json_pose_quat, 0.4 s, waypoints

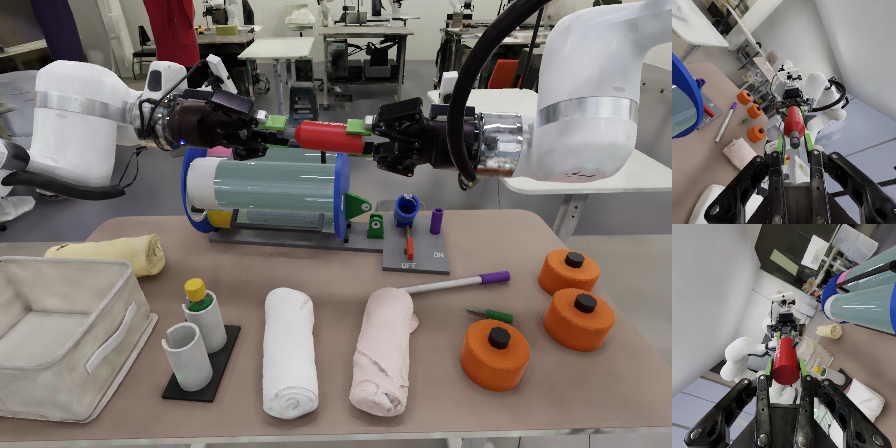R 431 -63 359, 18 98 0, 44 -8 -90, 43. L 455 48 361, -20 -98 -3, -46 6 89, 34. Camera -94 -39 568, 82 1 -57, 0 -100 -2
{"right": {"position": [0.431, -0.063, 0.359], "rotation": [0.670, -0.701, -0.097, -0.224], "gripper": 0.043}, "left": {"position": [0.455, 0.048, 0.361], "rotation": [0.688, 0.678, -0.240, 0.098], "gripper": 0.034}}

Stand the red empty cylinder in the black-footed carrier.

{"right": {"position": [0.431, -0.064, 0.359], "rotation": [0.671, -0.700, -0.097, -0.225], "gripper": 0.003}, "left": {"position": [0.452, 0.038, 0.361], "rotation": [0.687, 0.679, -0.239, 0.100], "gripper": 0.032}}
